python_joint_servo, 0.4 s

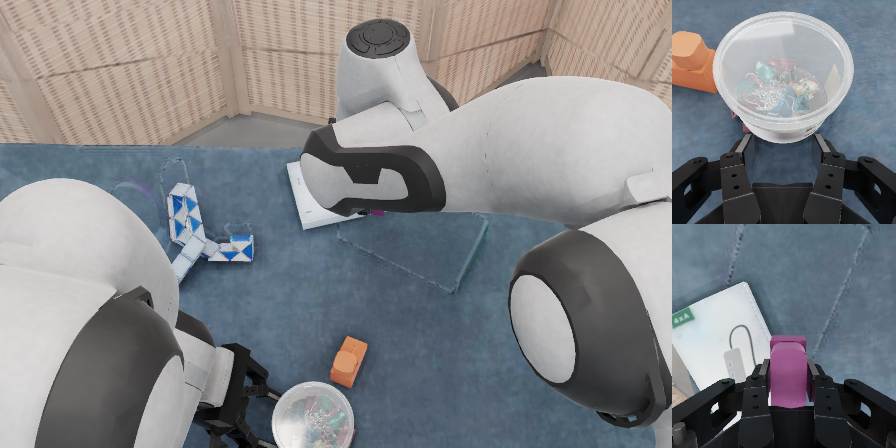R joints 11 31 14 -110 -10 139 81, 575 2 88, 0 1 -100, -99 10 0, 29. L joints -32 9 21 -165 -87 139 125, 256 119 25, -7 -61 -79, -99 11 0, 51. Camera 22 19 1011, 48 2 -88, 5 -100 0
right.servo_j([0.184, 0.540, 0.241, -1.913, -0.181, 2.431, 1.419])
right.gripper.move(0.029)
left.servo_j([-0.554, 0.165, 0.366, -2.876, -1.518, 2.430, 2.178])
left.gripper.move(0.051)

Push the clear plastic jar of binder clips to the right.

right.servo_j([0.216, 0.672, 0.211, -1.701, -0.189, 2.349, 1.439])
right.gripper.move(0.000)
left.servo_j([-0.603, 0.163, 0.311, -2.867, -1.610, 2.452, 2.159])
